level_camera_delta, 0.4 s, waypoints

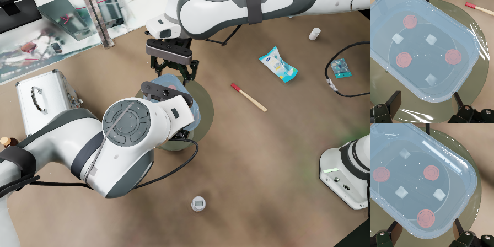R -40 650 426, -16 93 -34, -95 -4 32, 78. L -48 638 262, 10 93 35, 94 2 -33, 77. Camera 880, 1 92 40, 100 -1 0

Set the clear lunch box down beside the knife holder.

R531446460496502496500 L524441521502502497501
